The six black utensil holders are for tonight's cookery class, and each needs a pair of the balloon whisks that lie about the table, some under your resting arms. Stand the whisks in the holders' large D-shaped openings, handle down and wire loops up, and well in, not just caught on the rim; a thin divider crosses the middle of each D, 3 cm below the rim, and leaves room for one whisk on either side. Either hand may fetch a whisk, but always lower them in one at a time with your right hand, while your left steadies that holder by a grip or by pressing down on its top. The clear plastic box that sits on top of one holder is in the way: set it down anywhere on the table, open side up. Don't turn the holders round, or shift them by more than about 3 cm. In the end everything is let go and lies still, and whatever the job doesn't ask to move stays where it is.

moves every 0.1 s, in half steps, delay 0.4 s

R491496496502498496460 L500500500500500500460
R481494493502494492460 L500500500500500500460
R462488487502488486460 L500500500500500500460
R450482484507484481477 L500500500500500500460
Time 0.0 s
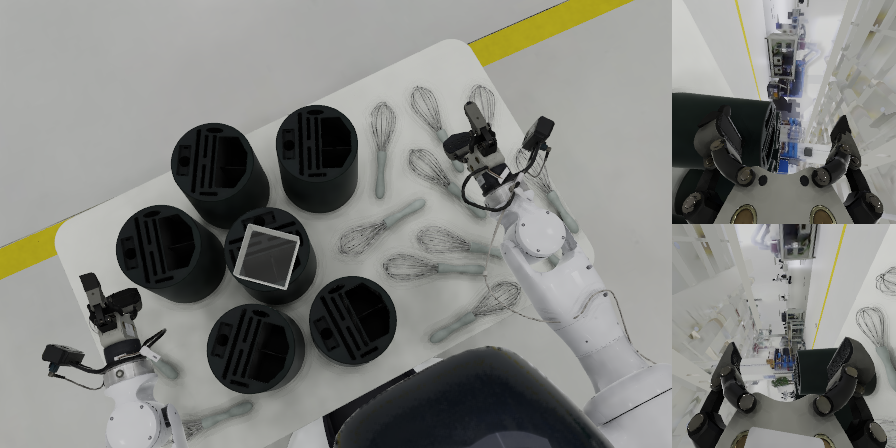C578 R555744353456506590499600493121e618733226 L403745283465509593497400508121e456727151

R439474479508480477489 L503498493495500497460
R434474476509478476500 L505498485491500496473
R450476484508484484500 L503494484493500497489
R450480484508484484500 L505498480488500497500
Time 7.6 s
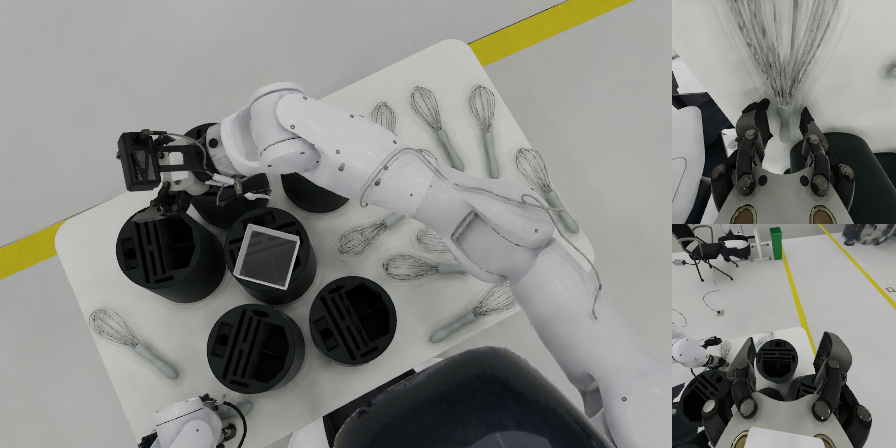C578 R427700304409535478477501597083e556691288 L442806219499600500467499594038e420701155

L502500501500502500461
L502500501500502500461
L502500501500502500474
L502500501500500500487
L502502501500500500487
L502502501500500500487
L501478498
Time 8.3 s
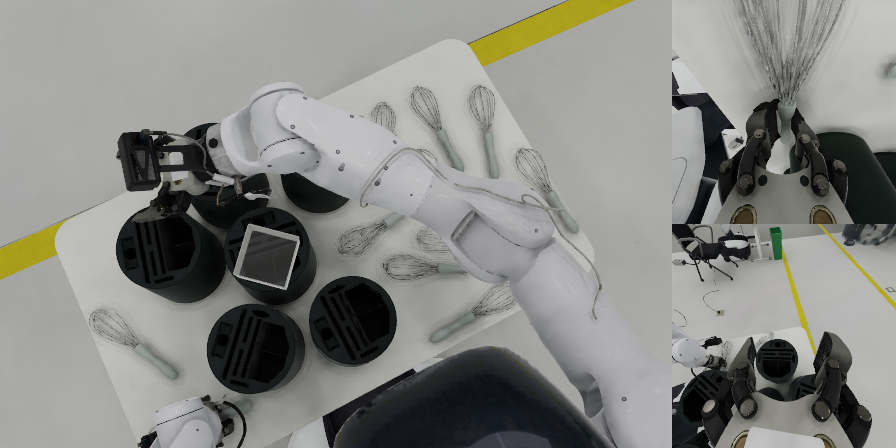C578 R427700304409535478477501597083e556691288 L442805219499600500467500594013e420701155

L501456498
L494432504503504499490
L490418507505510498490
L482414516511522496490
L479418526516532494490
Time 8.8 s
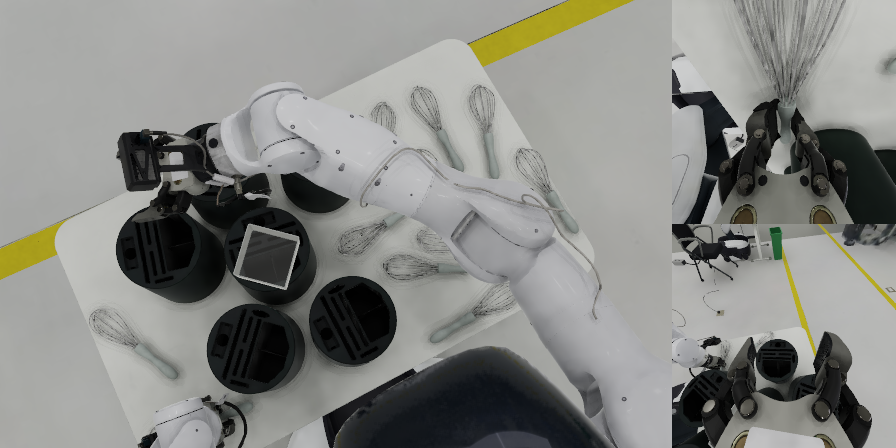C578 R427700304409535478477501597083e556691288 L442801219500600500467500594013e418697154

L471432529518534495490
L473442529518534495490
L473452529519532498490
L474456532519532498490
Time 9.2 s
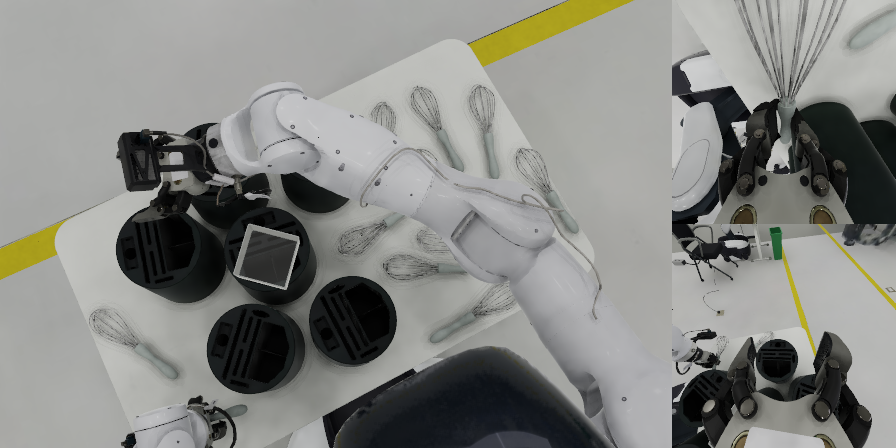C578 R427700304409535478477501597083e556691288 L440785222505600507481494598013e413685152

L477460531519532498490
L473462534522532499490
L475466535522532499490
L475468535522530501490
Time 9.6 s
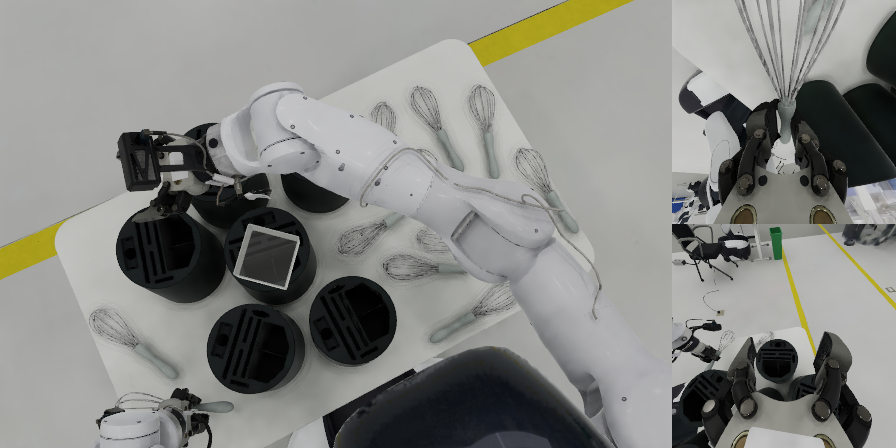C578 R427700304409535478477501597083e556691288 L437774229513597518505481598013e411672151

L476468537523530502490
L477468536522530504490
L475468535522528504490
L476468537524528505490
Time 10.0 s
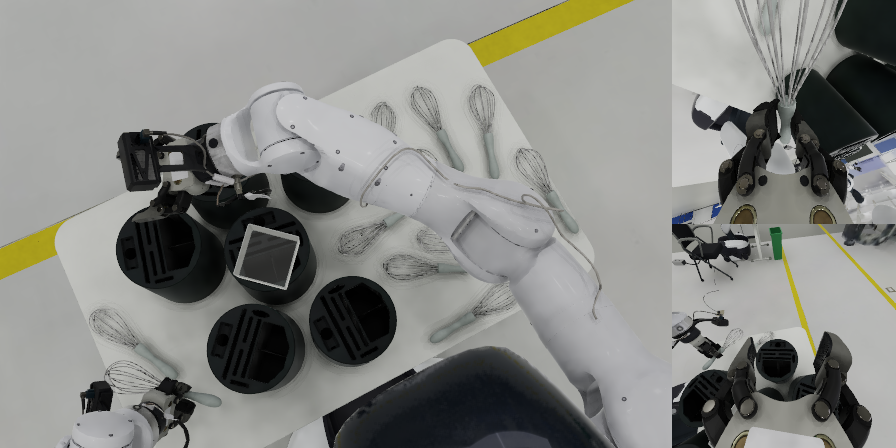C578 R427700304409535478477501597083e556691288 L433767237521593530528465589013e410665151

L476470537526528505490
L478470538526528505490
L478472538525526507490
L482470540527524508490
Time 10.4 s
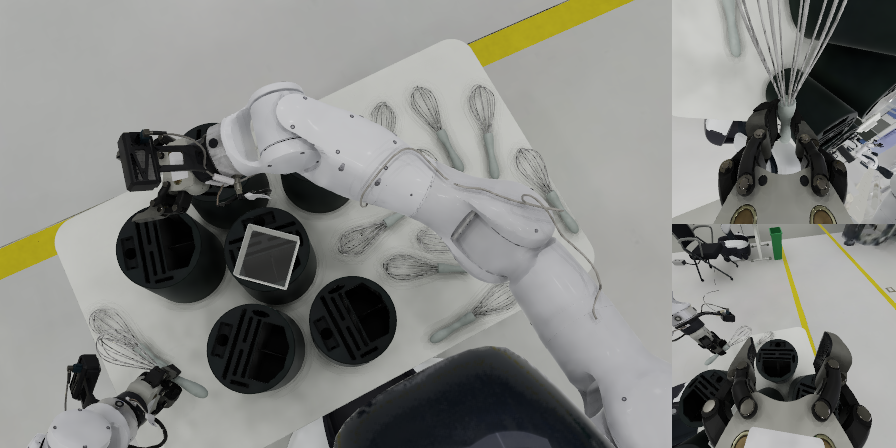C578 R427700304409535478477501597083e556691288 L430760245527587541547451573013e410663151

L482470540527524508490
L480470539527524508490
L481470542529524509490
L482472540531524510490
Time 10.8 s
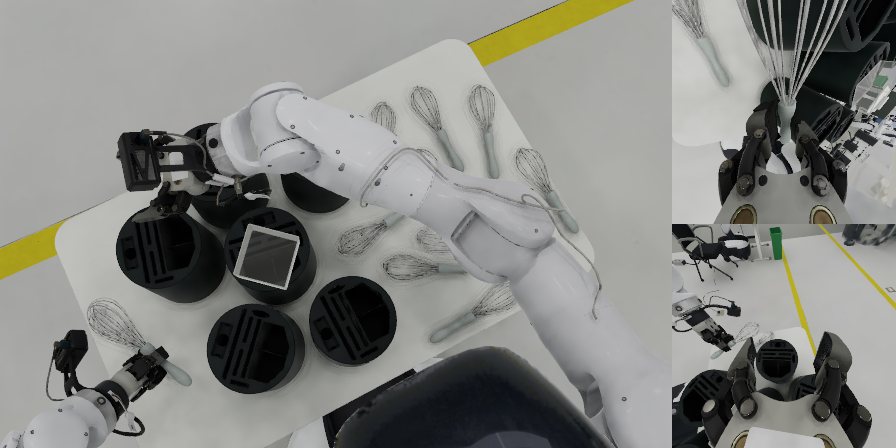C578 R427700304409535478477501597083e556691288 L427754253533579552562441551013e410664151

L482472540531522510490
L482472540530520512490
L482472543530518512490
L482472544532518512490
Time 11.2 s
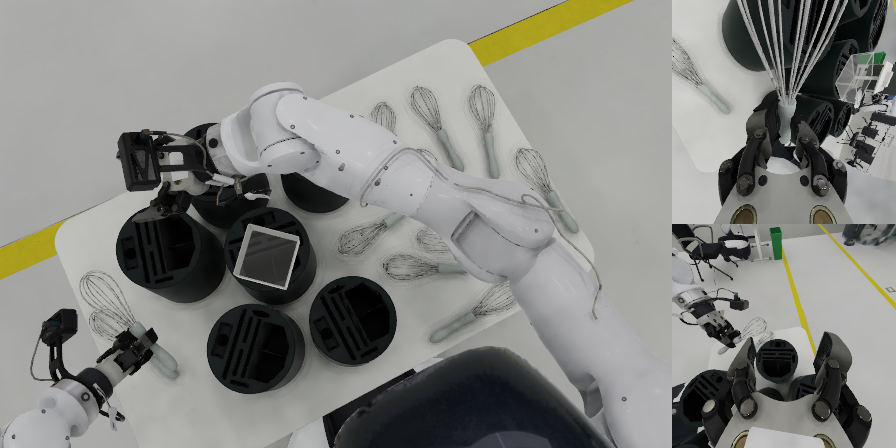C578 R427700304409535478477501597083e556691288 L424747261539569561573437525013e410668152

L482472544532518512490
L482470543532516512490
L483472545534514513490
L483474545533514515490
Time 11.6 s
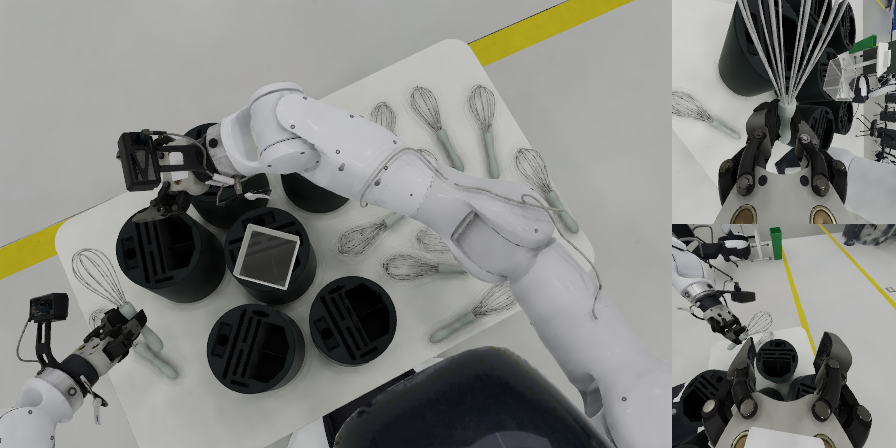C578 R427700304409535478477501597083e556691288 L421741269543558568581441499013e410674154

L486476544533514515490
L487474547535514514490
L488480550535512514490
L488482550534510513490
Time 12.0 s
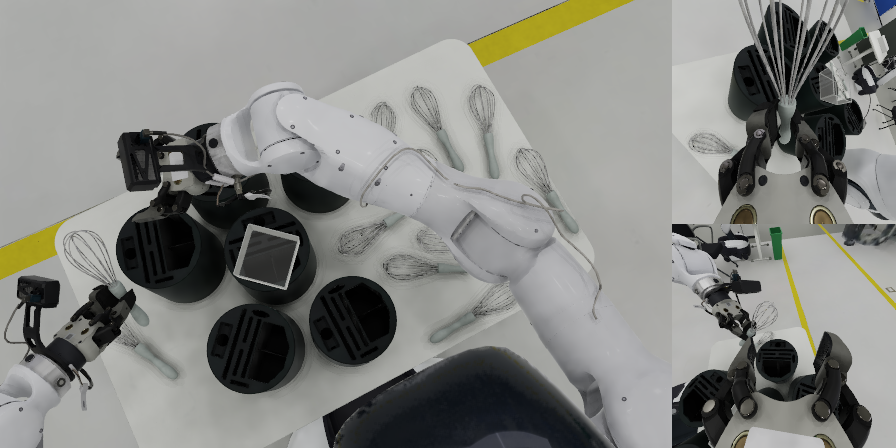C578 R427700304409535478477501597083e556691288 L418736277547546575585453476013e411682158

L492484551534510513490
L493486554535508514490
L498490556535508514490
L504494559534510511490
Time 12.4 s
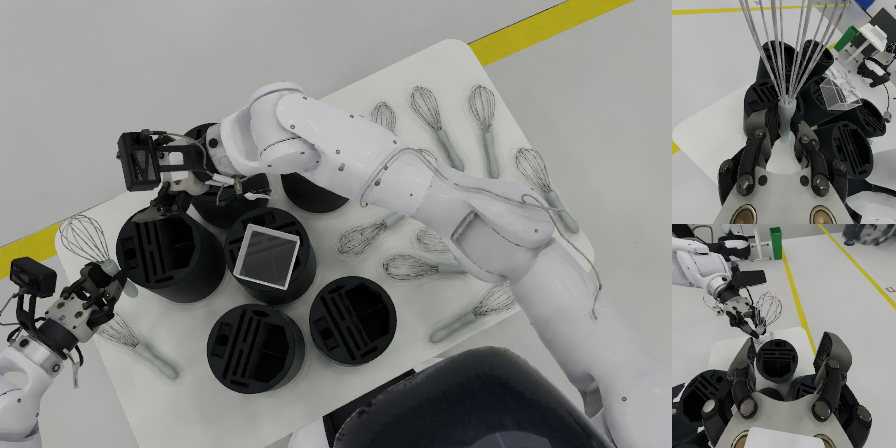C578 R427700304409535478477501597083e556691288 L416731286551533580586471458013e413692165

L517498559530510507490e507514570
L530506554523510506490
L542504542515508505490
L546498530509504500490
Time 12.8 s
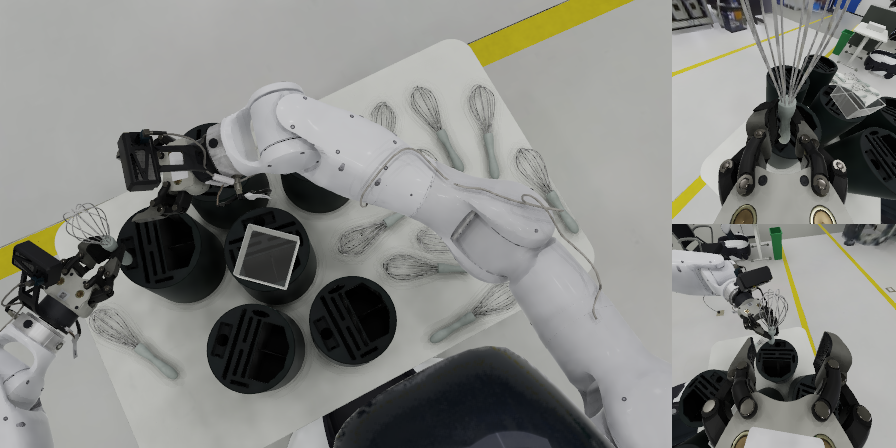C578 R427700304409535478477501597083e556691288 L416729297554517583584493447013e416701175

L534496518504502500490e494488508
L531496510e487480500
L525494503
L523492502
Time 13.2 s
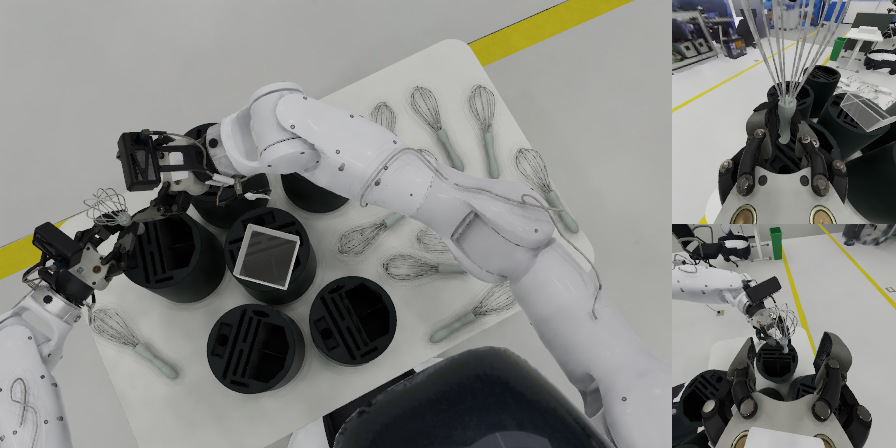C578 R427700304409535478477501597083e556691288 L423729306557509582582502442013e418704184

L517494501
L515496500
L515496500e489480495
L513496500e486478496
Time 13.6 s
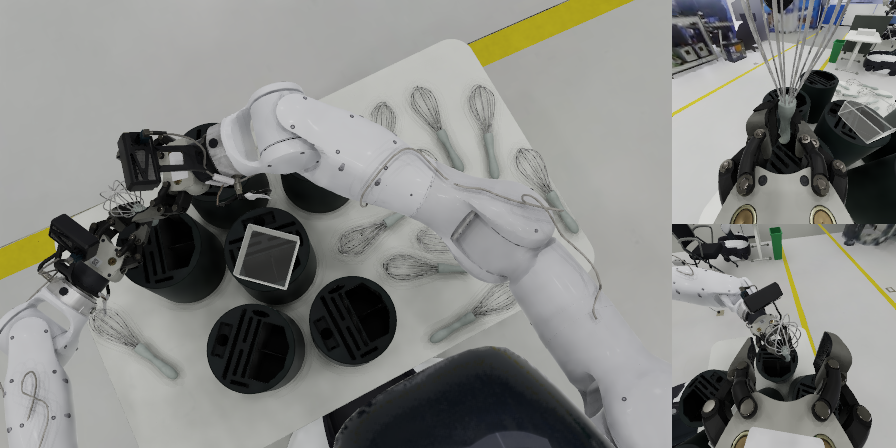C578 R427700304409535478477501597083e556691288 L428728308558508581581503442013e416702184

L514496498
L511496501
L504498500
hold
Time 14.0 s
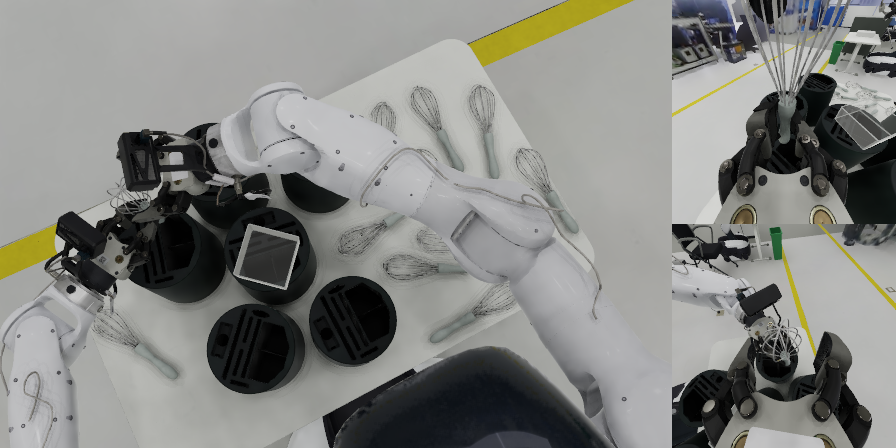C578 R427700304409535478477501597083e556691288 L431727308558508581581502442013e415700184

hold
hold
R506502501
R513502501
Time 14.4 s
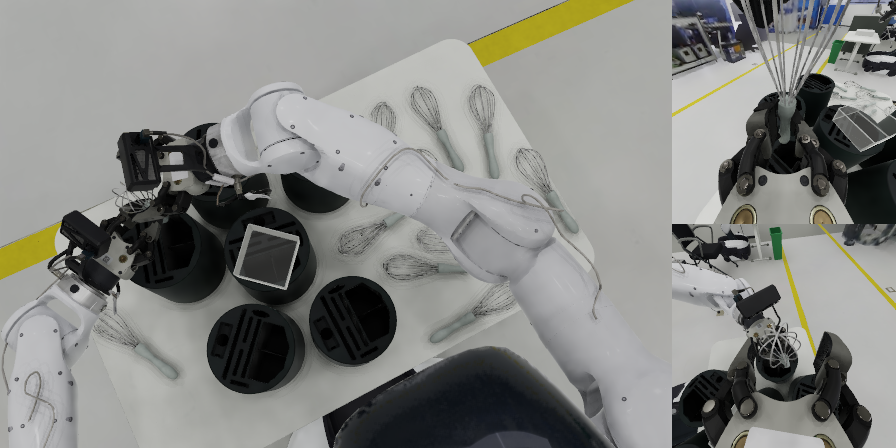C578 R427700304409535478477501597083e556692288 L432726308558508581581503442013e415699183

R518504504
R517502506
R513502506
R506502505
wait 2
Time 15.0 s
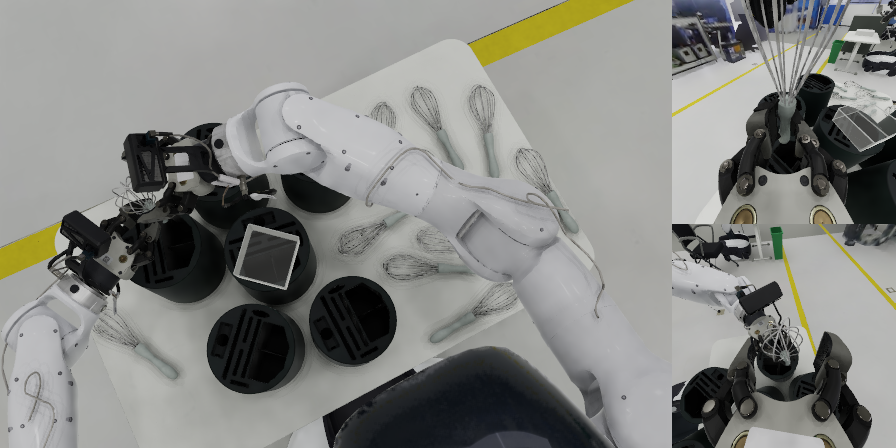C578 R429700304409535478477500597083e558692289 L432726308558508581581503442013e415699183

hold
R502500501500500500460
R500500500500500500460
R500500500500500500460
R501500503500500500460
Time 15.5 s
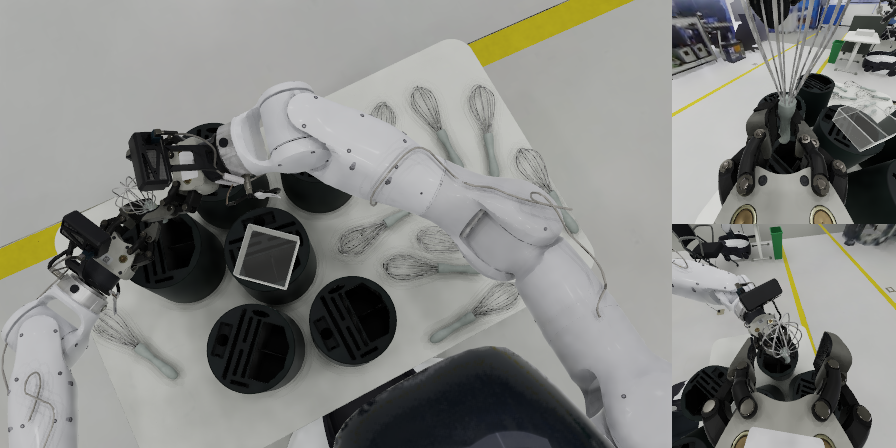C578 R430700305409535478477501597083e559693289 L432726308558508581581503442013e415699183

R500502504500502500460
R500502504500502500460
R500502504500502500460
R502502505
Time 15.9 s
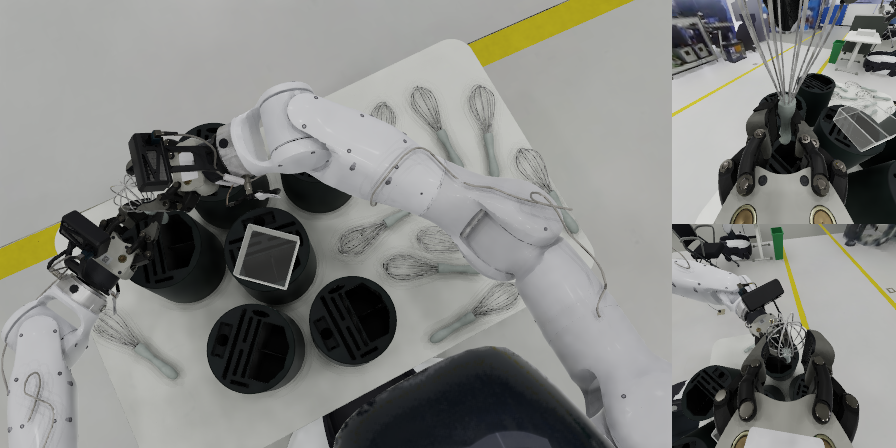C578 R430700304409534477476501597046e559693289 L431726308558508581581503442013e415699183

R502502505
R500502504
R500500504
R499500506
R499502506
